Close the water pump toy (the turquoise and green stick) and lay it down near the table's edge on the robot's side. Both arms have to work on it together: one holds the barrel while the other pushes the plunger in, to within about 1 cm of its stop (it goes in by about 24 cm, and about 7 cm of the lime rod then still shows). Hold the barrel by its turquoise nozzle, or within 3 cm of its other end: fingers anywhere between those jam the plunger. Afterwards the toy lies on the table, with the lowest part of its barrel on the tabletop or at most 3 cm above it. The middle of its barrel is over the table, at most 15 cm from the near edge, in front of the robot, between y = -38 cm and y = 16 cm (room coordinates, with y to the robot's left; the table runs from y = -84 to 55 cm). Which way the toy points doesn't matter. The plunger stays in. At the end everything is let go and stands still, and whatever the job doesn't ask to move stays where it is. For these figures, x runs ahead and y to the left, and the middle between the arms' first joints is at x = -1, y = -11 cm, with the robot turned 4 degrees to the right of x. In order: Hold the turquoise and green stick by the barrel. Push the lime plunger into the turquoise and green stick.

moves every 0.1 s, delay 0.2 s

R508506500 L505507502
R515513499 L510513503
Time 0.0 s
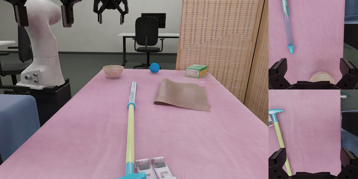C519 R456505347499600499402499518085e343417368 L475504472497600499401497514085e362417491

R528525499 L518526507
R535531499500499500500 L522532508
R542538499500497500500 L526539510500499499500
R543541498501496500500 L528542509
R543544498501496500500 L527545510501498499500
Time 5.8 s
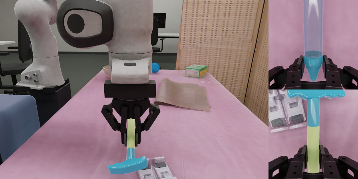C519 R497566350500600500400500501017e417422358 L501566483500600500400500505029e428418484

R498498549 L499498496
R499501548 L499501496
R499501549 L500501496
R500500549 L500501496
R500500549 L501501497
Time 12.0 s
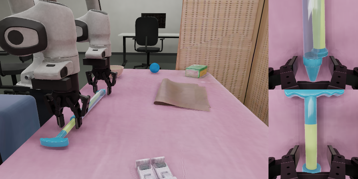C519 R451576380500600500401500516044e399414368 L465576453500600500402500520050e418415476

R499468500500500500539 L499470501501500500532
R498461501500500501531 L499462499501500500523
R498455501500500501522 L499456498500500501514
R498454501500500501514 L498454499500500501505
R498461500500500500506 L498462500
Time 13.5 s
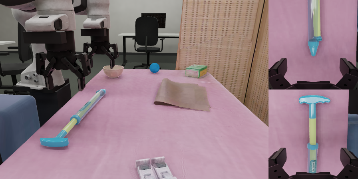C519 R451548380501600500401501516085e362411363 L465548454500600500402500519085e381411486

hold
hold
hold
hold
hold
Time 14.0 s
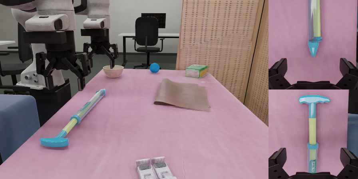C519 R451548380500600500401500516085e362411362 L465549453500600500402500519085e381411486

hold
hold
hold
hold
hold
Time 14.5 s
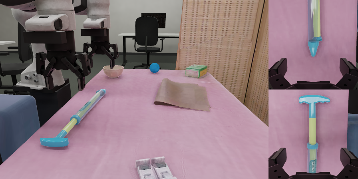C519 R451548380500600500401500516085e362411362 L465549453500600500402500519085e381411486

done
